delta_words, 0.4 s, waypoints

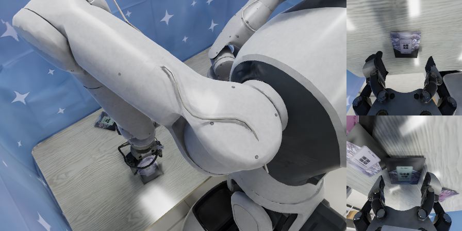R 155 812 627, -5 100 -5, -16 4 99, 92. L -88 772 367, -1 100 0, 87 1 50, 92. Camera 833, 0 81 59, 100 0 0

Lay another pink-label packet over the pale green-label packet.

R left 1 up 35 away 2 tipaway 0 open 1 L right 0 tipaway 0 close 1
